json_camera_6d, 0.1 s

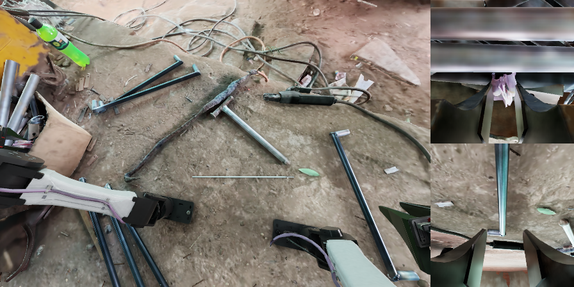R 430 159 356, 6 11 99, -98 19 4, 46. L -665 2 510, -32 18 93, -6 -98 18, 25. Camera 551, -11 -30 -95
{"right": {"position": [0.430, 0.159, 0.356], "rotation": [0.187, 0.975, -0.117, -0.980, 0.193, 0.043], "gripper": 0.046}, "left": {"position": [-0.665, 0.002, 0.510], "rotation": [-0.944, -0.004, -0.329, -0.057, -0.983, 0.175], "gripper": 0.025}}

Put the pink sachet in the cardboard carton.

{"right": {"position": [0.430, 0.159, 0.356], "rotation": [0.187, 0.975, -0.117, -0.980, 0.193, 0.042], "gripper": 0.046}, "left": {"position": [-0.668, 0.006, 0.504], "rotation": [-0.939, 0.007, -0.343, -0.077, -0.979, 0.189], "gripper": 0.000}}
